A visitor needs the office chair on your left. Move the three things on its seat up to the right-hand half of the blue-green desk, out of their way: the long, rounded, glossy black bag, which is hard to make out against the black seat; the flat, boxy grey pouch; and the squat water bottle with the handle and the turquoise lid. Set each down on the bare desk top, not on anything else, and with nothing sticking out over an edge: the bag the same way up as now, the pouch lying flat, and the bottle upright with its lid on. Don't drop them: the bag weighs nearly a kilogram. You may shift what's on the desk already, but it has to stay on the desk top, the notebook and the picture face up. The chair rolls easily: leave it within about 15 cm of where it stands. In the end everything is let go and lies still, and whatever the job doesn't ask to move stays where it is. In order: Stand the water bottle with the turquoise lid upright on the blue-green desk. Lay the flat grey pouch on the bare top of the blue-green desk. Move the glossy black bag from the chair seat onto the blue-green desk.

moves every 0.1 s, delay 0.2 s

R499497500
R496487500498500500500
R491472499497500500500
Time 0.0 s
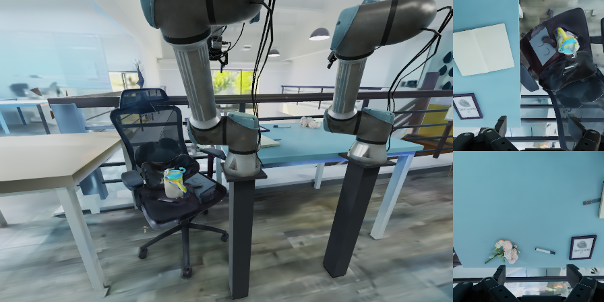C520 R662479548489587549402500479087 L482486510489590543402498478088

R485455498495500500500
R479439496493501500500
R473426494491501500500
R468417491490501499500
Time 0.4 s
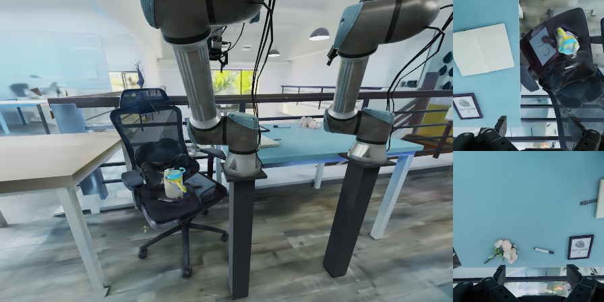C520 R660471548489588546402499479087 L482486510489590543402498478088

R465412487489501498500
R463410483490501497500
R463413480490501496500
R464419478491501496500
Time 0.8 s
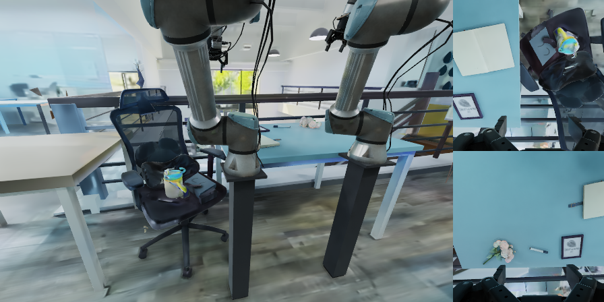C520 R653454546490591539402498480087 L482486510489590543402498478088

R467428477492501495500
R471439477494501495500
R477451479495501496500
R483465484497501497500
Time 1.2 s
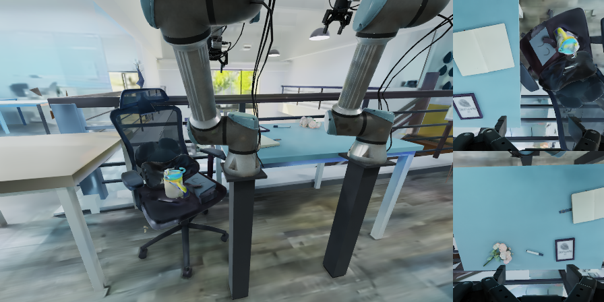C520 R645434541494595532402500480087 L482486510489590543402498478088

R489477489498501498500
R494487494
R497493497
R499497498
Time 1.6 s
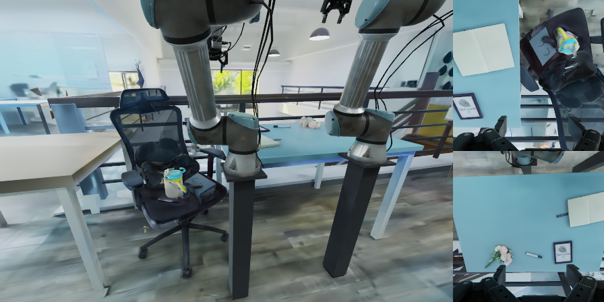C520 R640424537497596529402502481087 L482486510489590543402498478088

hold
hold
hold
hold
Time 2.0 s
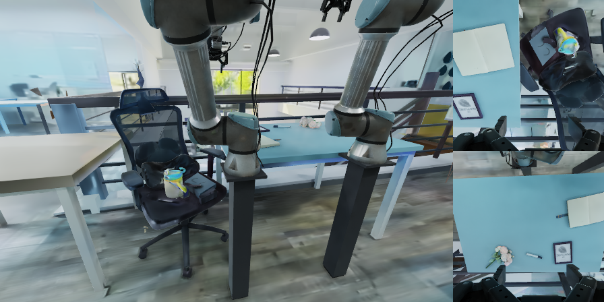C520 R640423536497596529402503481087 L482486510489590543402498478088

hold
L499502502
L498506506499503502500
L495513513498506504500
L492523521497510506500
L488533529496513508500
L484543536494517510500
L479554540493520512500
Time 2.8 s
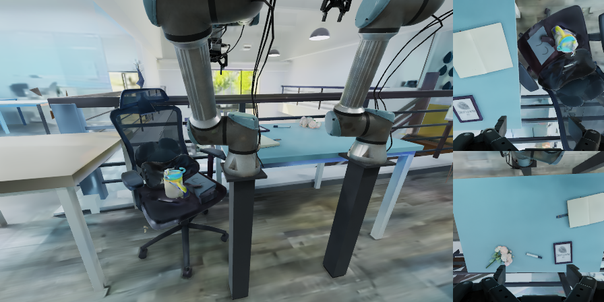C520 R640423536497596529402503481087 L481488513488590542402495483088

L475563542492523513500
L470572542491526514500
L467579539490528515500
L463585534489529515500
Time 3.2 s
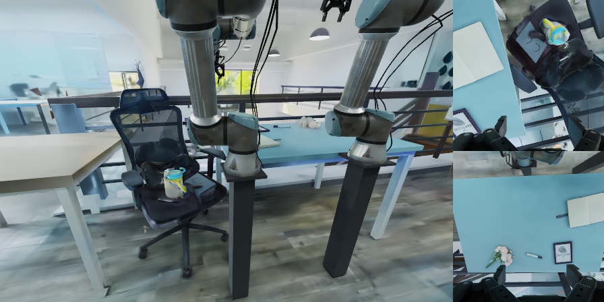C520 R640423536497596529402503481087 L476500522486591539401485499088

L461590528489530515500
L459592522489531514500
L459592515489530514500
L460590508489530513500
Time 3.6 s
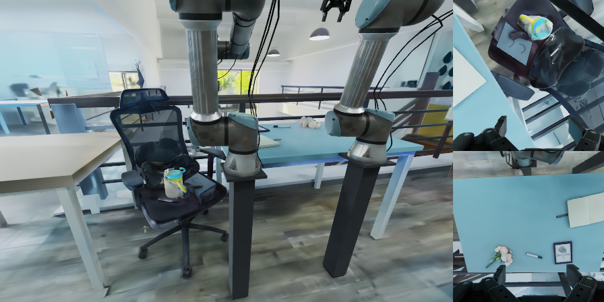C520 R640423536497596529402503481087 L468520531484592535406474524088

L463585502489528512500
L466579497490526510500
L469571493490523509500
L474561491492520507500
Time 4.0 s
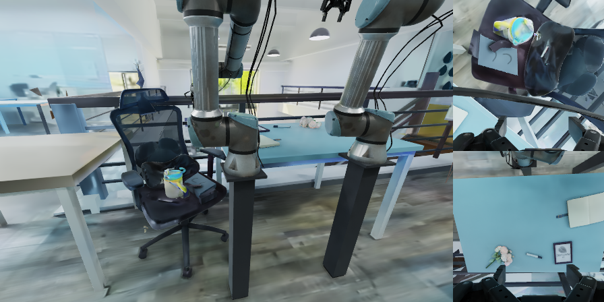C520 R640423536497596529402503481087 L458541534482593531419468548088

L479549491493516506500
L485536492495512504500
L491523494497508502500
L495514496498505501500
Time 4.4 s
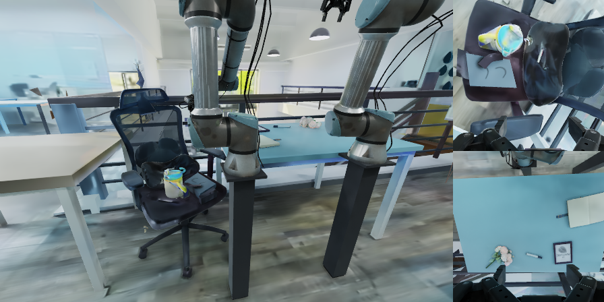C520 R640423536497596529402503481087 L452556532480594527431467564088

L497508498
L499504499
L499502500
hold
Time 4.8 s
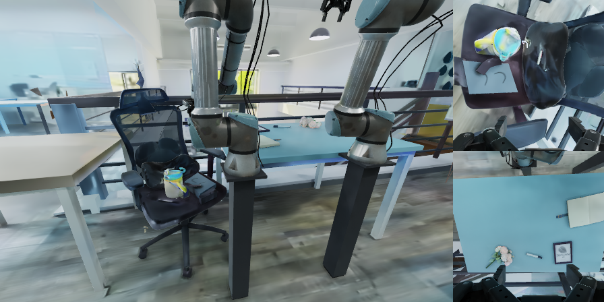C520 R640423536497596529402503481087 L450561531481594527435467568088

hold
hold
hold
hold
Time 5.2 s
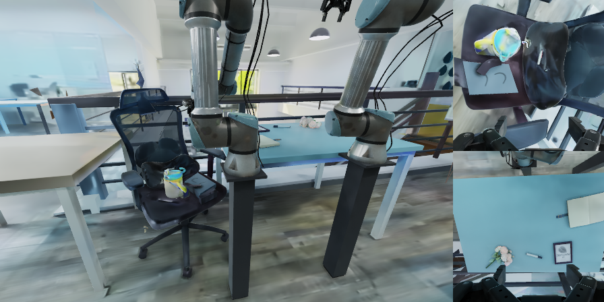C520 R640423536497596529402503481087 L450561531481595526435468569088

hold
L499501500
L497508498499502501500
L493517495498505502500
L489529490496510504500
L484542484494514505500
L480552478492518506500
L477561471491522506500
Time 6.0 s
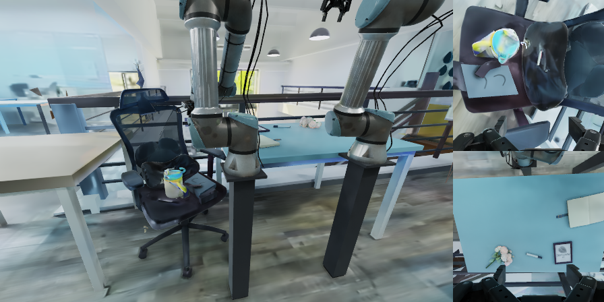C520 R640423536497596529402503481087 L448564530480595526438468572088

L476568465490525507500
L476573457489527507500
L477576451488529507500
L478577444487531507500
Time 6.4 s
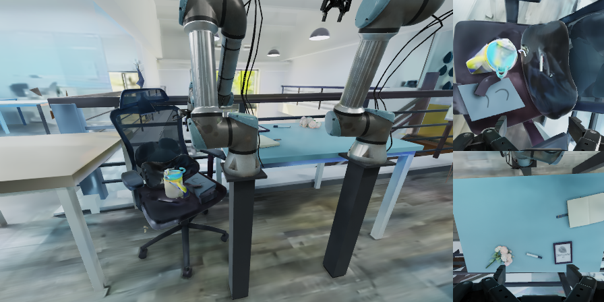C520 R640423536497596529402503481087 L443578524479595523453470583088

L481575439487532506500
L484572435487532506500
L487567432487532505500
L491562432487531504500
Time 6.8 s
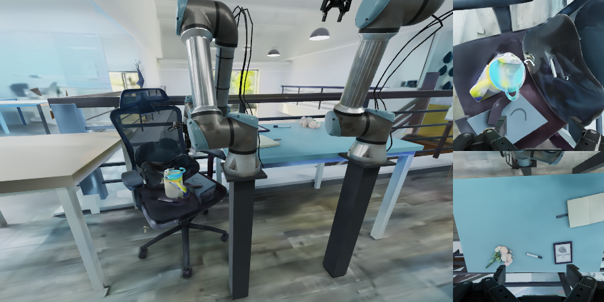C520 R640423536497596529402503481087 L438596512479596518477477595088

L495555433488529503500
L498548436489527503500
L500540442490524502500
L502533449492521502500
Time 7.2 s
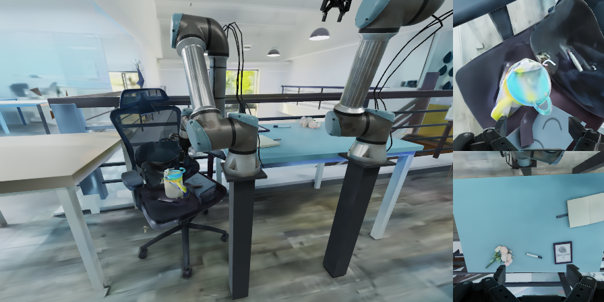C520 R640423536497596529402503481087 L435612496479597513503487599088

L502525458493517501500
L502518469495512501500
L502511480497508500500
L502506488498505500500
